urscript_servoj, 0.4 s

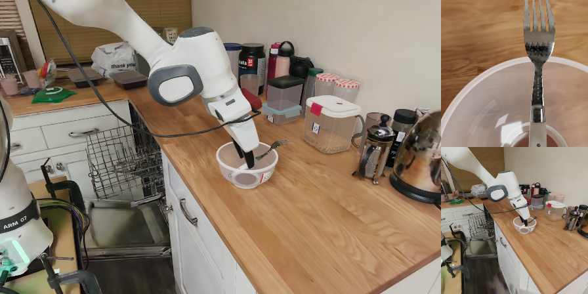R joints -8 -1 -11 -137 6 159 30, 555 -183 75, 35 -7 -93, -17 -99 1, 46. Camera 184 -718 465, 42 77 -48, 88 -48 0
servoj([-0.1320, -0.0167, -0.1903, -2.3950, 0.1126, 2.7831, 0.5230])
rq_move(113)

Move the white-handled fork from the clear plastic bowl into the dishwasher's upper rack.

servoj([-0.1231, 0.0533, -0.1829, -2.3529, 0.1718, 2.8184, 0.4922])
rq_move(114)
